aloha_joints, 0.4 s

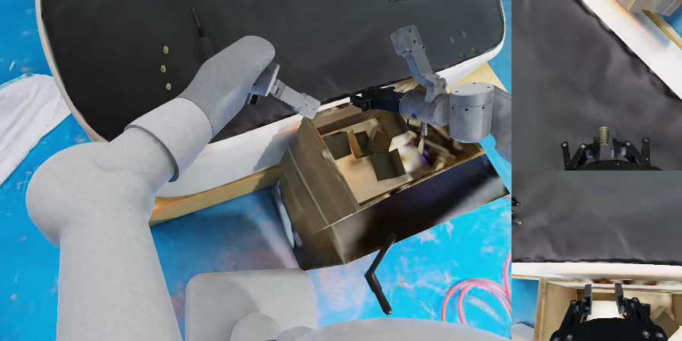R joints 65 57 -79 -101 92 38 -25, 543 -193 907, 62 24 -75, 40 -92 3, 28. L joints -69 14 88 -53 10 11 -43, 618 25 815, 45 -27 -85, -76 39 -53, 10. Camera 154 193 1486, 33 -19 -92, -8 -98 17
[-1.201, 0.249, 1.531, -0.926, 0.169, 0.196, -0.746, 0.14, 1.126, 0.992, -1.372, -1.757, 1.604, 0.662, -0.431, 0.40]

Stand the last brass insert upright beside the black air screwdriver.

[-1.281, 0.159, 1.663, -0.846, 0.299, 0.105, -0.826, 0.00, 1.126, 0.992, -1.372, -1.757, 1.604, 0.662, -0.431, 0.41]
